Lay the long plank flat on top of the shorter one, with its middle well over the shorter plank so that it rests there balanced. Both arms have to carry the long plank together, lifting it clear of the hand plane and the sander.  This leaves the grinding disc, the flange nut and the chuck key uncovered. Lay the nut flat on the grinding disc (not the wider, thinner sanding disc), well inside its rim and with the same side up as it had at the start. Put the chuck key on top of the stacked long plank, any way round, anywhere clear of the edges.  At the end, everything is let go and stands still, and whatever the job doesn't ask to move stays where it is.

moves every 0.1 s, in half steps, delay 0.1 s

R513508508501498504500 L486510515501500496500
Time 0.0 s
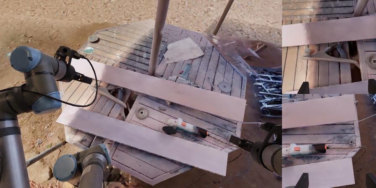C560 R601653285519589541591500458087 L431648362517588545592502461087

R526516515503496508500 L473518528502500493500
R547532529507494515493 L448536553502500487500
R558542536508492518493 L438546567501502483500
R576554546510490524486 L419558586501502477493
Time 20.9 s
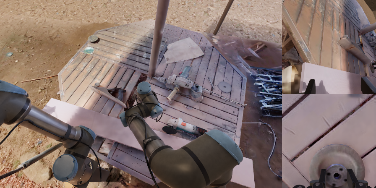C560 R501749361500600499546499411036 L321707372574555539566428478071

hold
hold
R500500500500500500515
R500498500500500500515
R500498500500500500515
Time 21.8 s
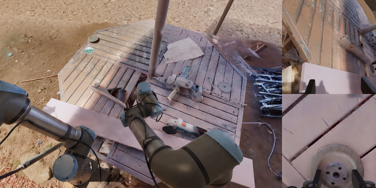C560 R502747360501600499546499411051 L321707372574555539566428478071

R555422520503544484500
R600440530503566478500
R624464537504570475500
R628494536505568477495
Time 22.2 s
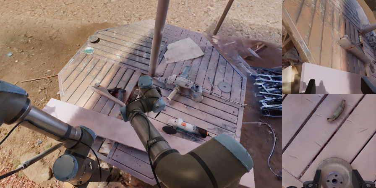C560 R513737364511599499518497402051 L321707372574555539566428478071

R613512530503560478495
R582530519501548483495
R564536515501540485500
R534538506501522491500
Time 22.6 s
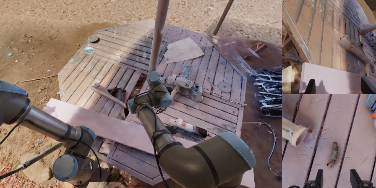C560 R532739369522597494482498402046 L321707372574555539566428478071

R522532503501510496500
R509520501
R506510500
hold
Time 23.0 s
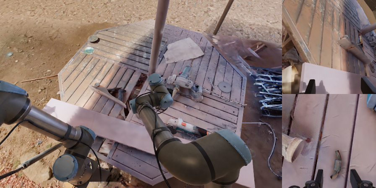C560 R536744369524597493475499403046 L321707372574555539566428478071

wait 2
R505514496
R508528493
R510534491
R508530493
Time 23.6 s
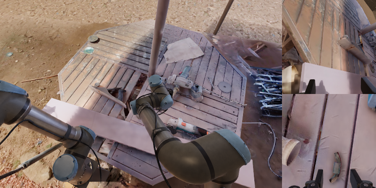C560 R537747368524597493475499403046 L321707372574555539566428478071

R507520496
R506514498
R503506501
hold
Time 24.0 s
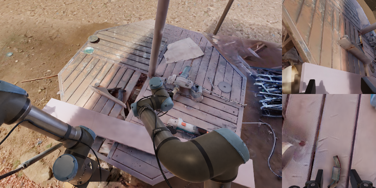C560 R537751368524597493475499403046 L321707372574555539566428478071

R501500502500500500460
R501498502502500499460
R501498502502500499460
R500498500500500500470
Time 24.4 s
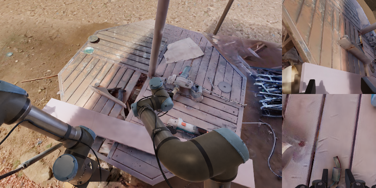C560 R538751368524597493475499403022 L321707372574555539566428478071

R500496500501500502485
R498496501501500502486
R498498501501500502486
hold
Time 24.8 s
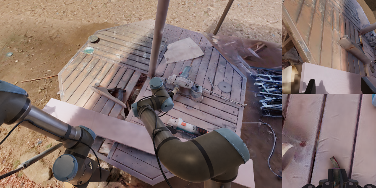C560 R538751368524597493475500403014 L321707372574555539566428478071

hold
hold
hold
R497478503
R492458503
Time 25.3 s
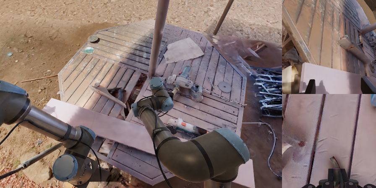C560 R538751367524597493475499403014 L321707372574555539566428478071

R485420499
R477402493
R465394459
R459404427
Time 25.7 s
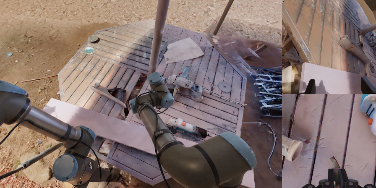C560 R535739367524597493475499403014 L321707372574555539566428478071

R456440386
R457470371
R457496358
R458498360
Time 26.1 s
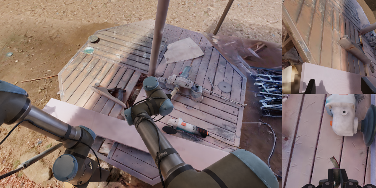C560 R527726347524597493475499403014 L321707372574555539566428478071

R458504360
R460506359
R467518376
R478528394
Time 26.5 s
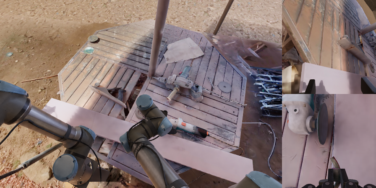C560 R519727322524597493475499403014 L321707372574555539566428478071

R491542429
R499546452
R505544477
R506538485
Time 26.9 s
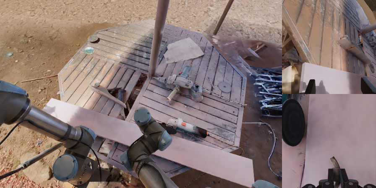C560 R517733310523597493475499403014 L321707372574555539566428478071

R506528494
R507522496
R505512496
R503508497
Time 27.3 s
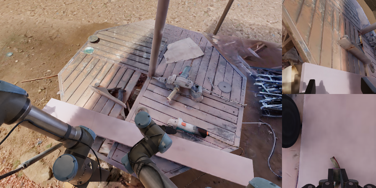C560 R518738309523597493475500403014 L321707372574555539566428478071

R503504497
R503504497
R503504497
R501504497
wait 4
R500500500500500500520
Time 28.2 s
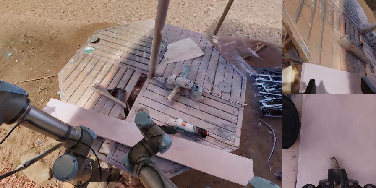C560 R518738309524597493475499403014 L321707372574555539566428478071

R500498500500500500520
R500498500500500500520
R500498500500500500513
R500486500
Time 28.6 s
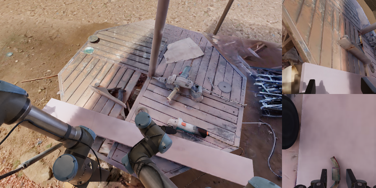C560 R518738309524597493475499403034 L321707372574555539566428478071

R500472500
R499446503
R499430503
R499412503
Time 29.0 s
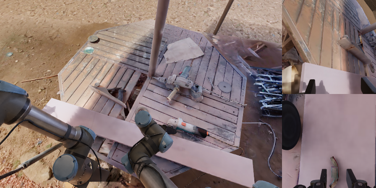C560 R519733309524597493475499403034 L321707372574555539566428478071

R498406501
R499408503
R499416503
R501434502
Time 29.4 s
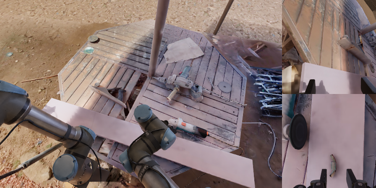C560 R518717309524597493475499403034 L321707372574555539566428478071

R500444500
R500470500
R499484503
hold
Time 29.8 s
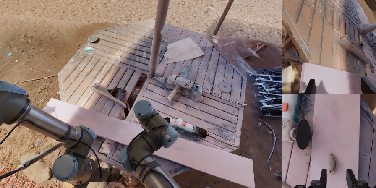C560 R519709309524597493475499403034 L321707372574555539566428478071

hold
hold
hold
hold
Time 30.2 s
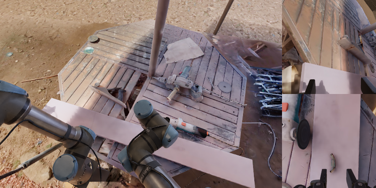C560 R518708309524597493475499403034 L321707372574555539566428478071

hold
hold
hold
hold
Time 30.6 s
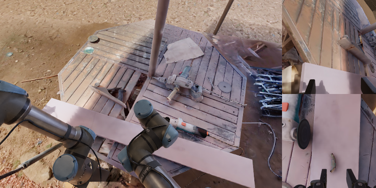C560 R518708309524597493475499403034 L321707372574555539566428478071

hold
hold
hold
hold
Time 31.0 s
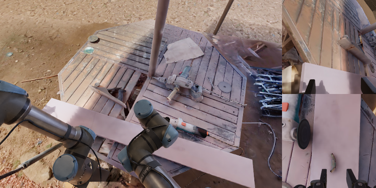C560 R518708309524597493475499403034 L321707372574555539566428478071

done
